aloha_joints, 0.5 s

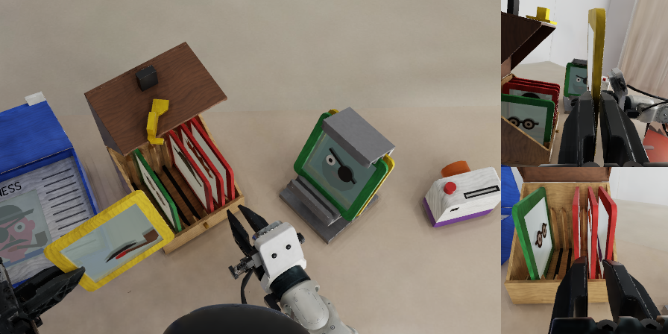R joints -17 -19 35 -17 21 14 -9, 315 31 93, 79 61 -11, 61 -79 0, 13. L joints 23 42 45 -23 -67 22 -69, 188 200 207, 60 -78 18, -80 -57 17, 5. Camera -3 -3 859, 45 3 -89, 7 -100 1
[0.405, 0.736, 0.781, -0.402, -1.176, 0.382, -1.202, 0.06, -0.293, -0.335, 0.606, -0.299, 0.361, 0.244, -0.165, 0.17]

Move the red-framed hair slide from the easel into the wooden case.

[0.405, 0.736, 0.781, -0.402, -1.176, 0.382, -1.202, 0.00, -0.379, -0.284, 0.624, -0.408, 0.417, 0.537, -0.270, 0.15]
